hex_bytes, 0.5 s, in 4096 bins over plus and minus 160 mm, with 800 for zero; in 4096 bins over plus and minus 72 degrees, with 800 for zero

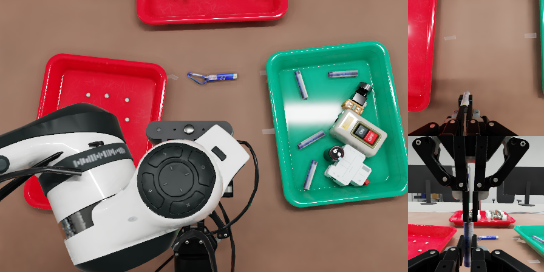R -34 756 0, -1 0 100, 100 0 1, 13. L -31 710 3, 0 100 -1, 100 0 1, 8. Camera 865, -2 99 14, 100 2 0

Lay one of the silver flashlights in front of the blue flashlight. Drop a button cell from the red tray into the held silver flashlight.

8037FC801800800800FFC7FE8037FF800800800FE8
